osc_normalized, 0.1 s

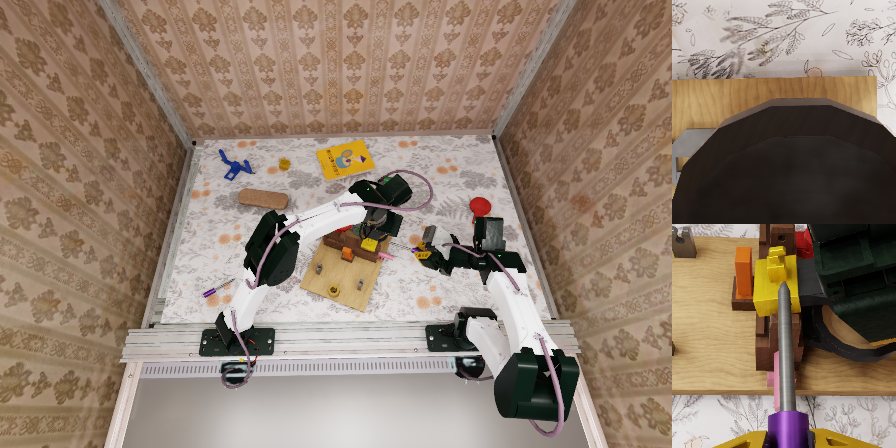R 196 -188 150, 37 78 -51, 92 -38 9, 14. L 314 -90 106, 35 -15 -92, -39 -92 1, 80. Camera -169 16 958, 49 2 -87, -1 -100 -3

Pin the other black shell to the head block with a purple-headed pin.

[0.000, 0.000, 0.000, 0.000, 0.000, 0.000, 1.00, -0.002, 0.001, -0.005, 0.009, 0.004, 0.000, 0.16]
